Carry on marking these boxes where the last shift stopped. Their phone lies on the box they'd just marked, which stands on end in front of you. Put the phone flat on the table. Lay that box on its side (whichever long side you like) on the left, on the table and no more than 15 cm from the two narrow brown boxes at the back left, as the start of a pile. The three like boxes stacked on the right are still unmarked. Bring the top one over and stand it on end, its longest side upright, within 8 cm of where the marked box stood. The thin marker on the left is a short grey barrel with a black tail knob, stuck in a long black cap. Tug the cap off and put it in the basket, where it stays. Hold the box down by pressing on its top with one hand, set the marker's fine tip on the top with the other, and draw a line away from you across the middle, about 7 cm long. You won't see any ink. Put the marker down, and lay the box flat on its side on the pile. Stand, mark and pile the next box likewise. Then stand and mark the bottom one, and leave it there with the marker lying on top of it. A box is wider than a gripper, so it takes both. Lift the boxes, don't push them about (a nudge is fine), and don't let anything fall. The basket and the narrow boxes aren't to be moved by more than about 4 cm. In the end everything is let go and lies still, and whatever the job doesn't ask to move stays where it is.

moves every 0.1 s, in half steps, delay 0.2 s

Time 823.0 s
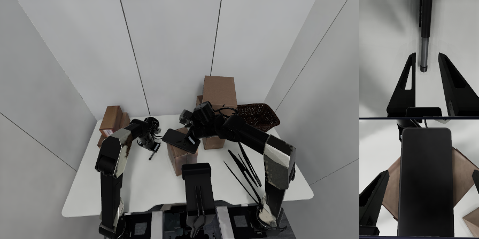C549 R500640352432565533544500590097 L459694363504599510591501459029

hold
hold
hold
hold
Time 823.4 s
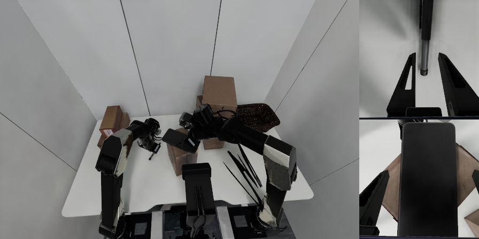C549 R500641352432565533544500590097 L459694362504599510591501459029

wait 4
R500506502
R500512502
R500516502
R500516502
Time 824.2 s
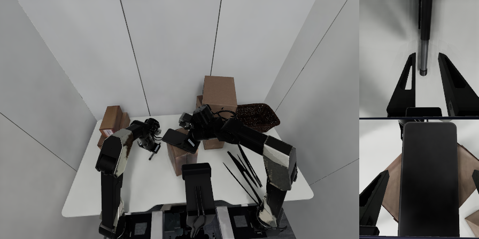C549 R500642352432565533544500590097 L460694362504599509591500459029

R500514502
R500514502
R502514502
R502516502
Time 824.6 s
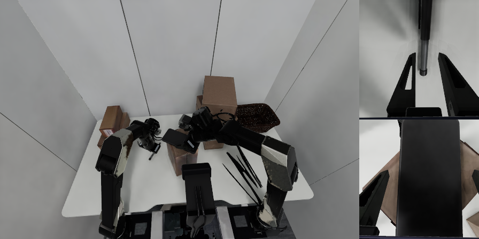C549 R499645352432565533544500590097 L460694362504599509591500459029

R502512500
R502512500
R502514500
R502512500
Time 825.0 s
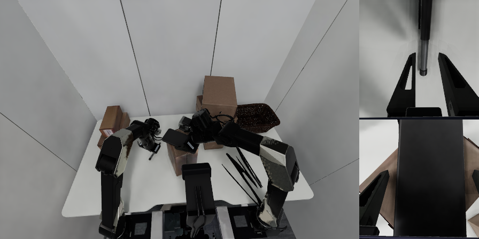C549 R499647352432565533544500590097 L460694362504599509591500459029

R502512500
R500516500
R500516500
R502520500
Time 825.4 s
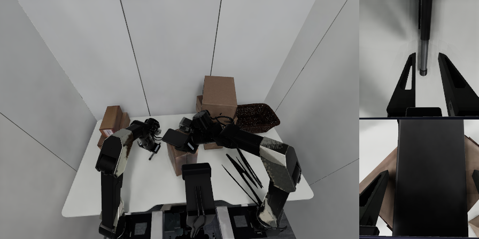C549 R499648352431564534544499590097 L460694362504599509591500459029

R502526500
R500500500500500500500
hold
hold
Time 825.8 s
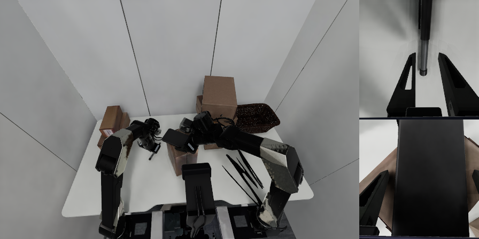C549 R499648352430562535544499590097 L460694362504599509591500459029

R500504502
R500504502
R500504500 L500506500
R500504500 L500512500
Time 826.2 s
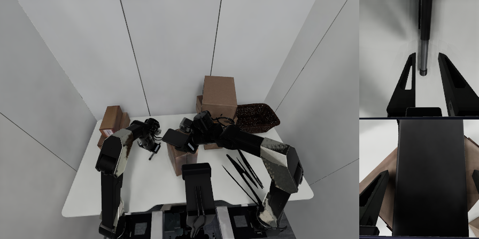C549 R499648352430563535544499590097 L460694362504599509591500459029

R500504500 L500510500
L498510498
L500514500
L498512498
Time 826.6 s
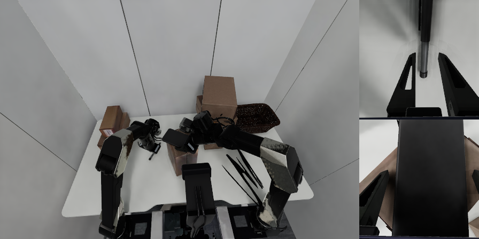C549 R499648352430563535544499590097 L460696363504599510591500459029

L498512498
L500516498
L500512500
L498514498
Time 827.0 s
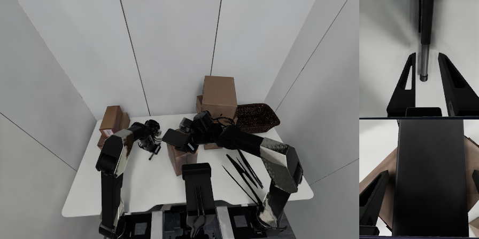C549 R499648352430563534544499590097 L460698363504599510591500459028

L500514500
L498514498
L500514498
L500516498
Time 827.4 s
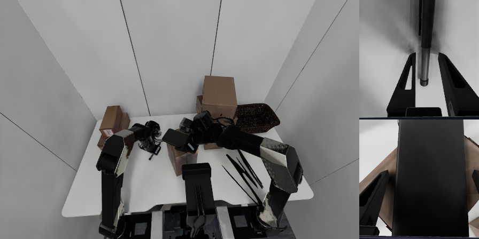C549 R499648352430563535544499590097 L460700363504599510591500459028

L500514500
L500500500
hold
hold
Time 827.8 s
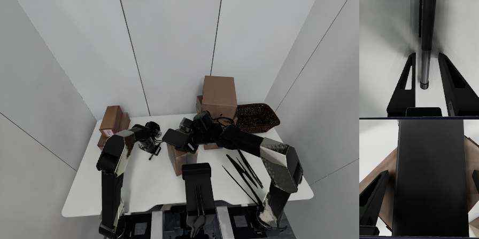C549 R499648352430563535544499590097 L460701363504599510591500459028

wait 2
R502500502
R502500502496502496500 L500500500
R502500502496502496464 L500500500500500500471
R502500502498500498465 L500500500500500500471
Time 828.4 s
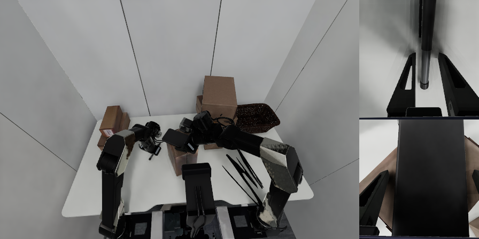C549 R499648352431564534544499590091 L460701363504599510591500459021

R502502500498500500477 L498500500502500500486
R502502500498500500485 L498500500502500500492
R502502500500500500485 L498498500500500500492
R502502500500500500485 L498498500500500502492
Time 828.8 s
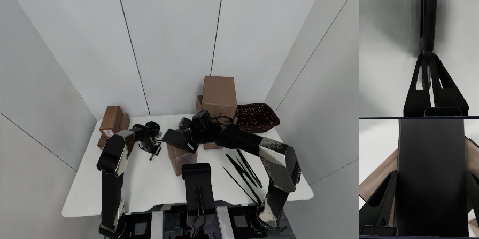C549 R499648352431564534544499590077 L460701363505599510591500458008

R502488500 L498484500
R504476500 L500468500500502500492
R516464499 L490462495500516498492
R526452500502498504490 L481466493502528498492
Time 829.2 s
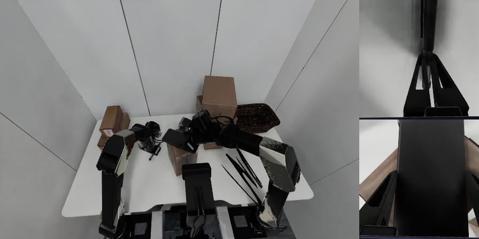C549 R499647352432566533544500590077 L459699362504600508591500459008

R571450495501494508490 L463476483500540500492
R609446488503490512490 L456486475500550500492
R634452482507492515490 L452494468498552500492
R634462478511494517490 L452496466498552498492
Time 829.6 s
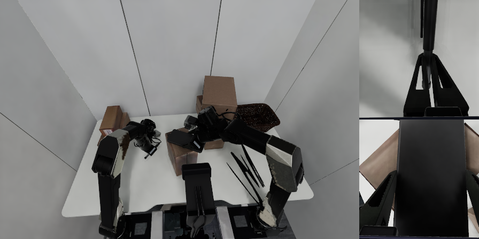C549 R515644349430567525538504593077 L452695358506600506571500429008

R634486476509496515490 L452494468500552498492
R632500478509496515490 L452494468500550500492
R613526486509498511490 L454494468500550498492
R597550493510500507490 L454496467500550498492
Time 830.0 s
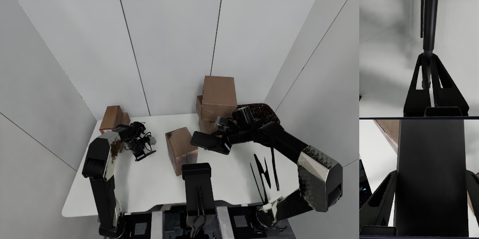C549 R540646344424561522531505595077 L442694353508600503537500407008

R576582498506496502490 L453496464500550498492
R564602503504494498490 L454494467502550498492
R551614510504494496490 L454494467502548498492
R547620518502494494490 L456496467500548498492
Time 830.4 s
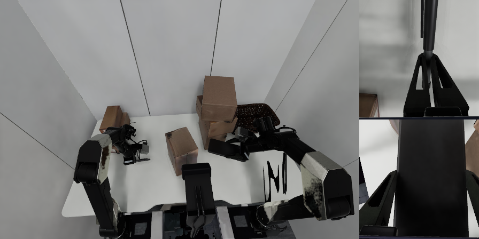C549 R554661343423561520526502597077 L434694347509600500503500400009

R541620517502492494490 L460502469500546500492
R537620517500494494490 L464508471500542500492
R525608512502496496490 L477520480500526498492
R516594505502498498490 L487528491500510500492
